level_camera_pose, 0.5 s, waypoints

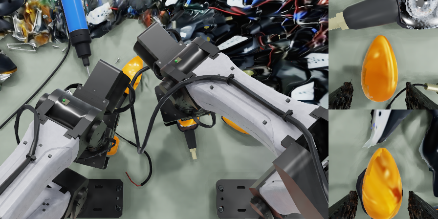R 34 843 174, 1 100 -1, 96 0 26, 53. L -126 852 115, 1 100 1, 24 -1 97, 55. Camera 882, -1 98 20, 100 1 0
R509711294501600499596500526053 L469713279501600501524499597055

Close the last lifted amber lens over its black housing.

R509703293500600499596500527054 L469716279501600501527499596056
